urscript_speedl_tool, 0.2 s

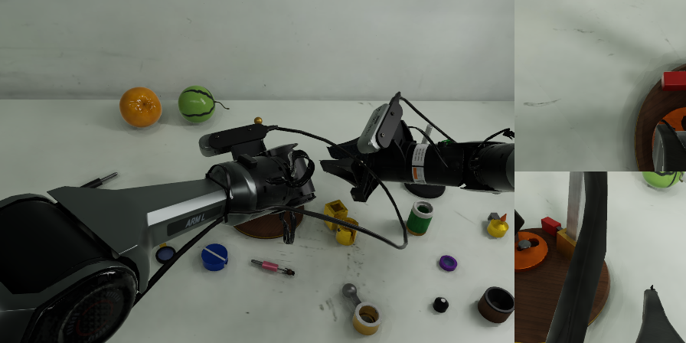R 126 450 526, -78 38 50, 46 -18 87, 25. L -22 481 466, -24 77 60, 93 1 36, 12. Camera 527, 1 67 74, 100 -1 0

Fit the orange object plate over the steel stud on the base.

speedl(in_tool([0.000, 0.000, 0.000, 0.00, 0.00, 0.00]), a=5) # right
rq_move(191) # right
speedl(in_tool([0.000, 0.000, 0.000, 0.00, 0.00, 0.00]), a=5) # left
rq_move(255) # left
